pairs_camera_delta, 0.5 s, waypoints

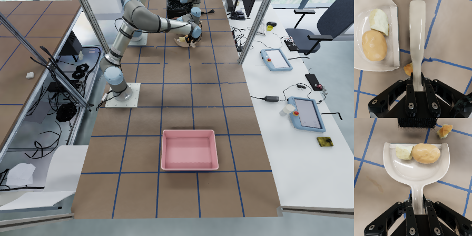R 134 -697 1441, -3 34 94, 96 -25 12, 30. L 176 -955 1581, 0 48 88, -28 -84 46, 25. Camera 998, -1 -48 -88

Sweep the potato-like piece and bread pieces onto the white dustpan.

R: position x=+19 y=-4 z=+6 rotation rx=+0.0 ry=-0.2 rz=+0.1 grip=-30 | L: position x=+22 y=-31 z=+17 rotation rx=-0.1 ry=+0.0 rz=+0.0 grip=-25
